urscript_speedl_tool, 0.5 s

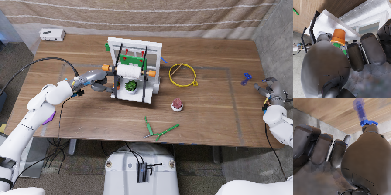R 606 843 512, -26 67 70, -93 0 -36, 37, tips -37 -142 234, -34 -185 235, -14 -149 135, 6 -152 126, 27 -155 120. L -154 784 464, 67 74 -11, 16 0 99, 35, tips -42 144 232, -43 188 233, -9 138 133, 10 140 129, 36 142 125. Camera 947, 0 89 45, 100 0 0

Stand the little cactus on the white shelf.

speedl(in_tool([0.000, 0.000, 0.000, 0.00, 0.00, 0.00]), a=5) # right
rq_move(150) # right
set_thumb([0.000, 0.000, 0.000]) # right
set_index([0.000, 0.000, 0.000]) # right
set_middle([0.000, 0.000, 0.000]) # right
set_ring([0.000, 0.000, 0.000]) # right
set_little([0.000, 0.000, 0.000]) # right
speedl(in_tool([0.002, -0.002, -0.001, -0.01, 0.00, 0.01]), a=5) # left
rq_move(153) # left
set_thumb([0.000, 0.000, 0.000]) # left
set_index([0.000, 0.000, 0.000]) # left
set_middle([0.000, 0.000, 0.000]) # left
set_ring([0.000, 0.000, 0.000]) # left
set_little([0.000, 0.000, 0.000]) # left
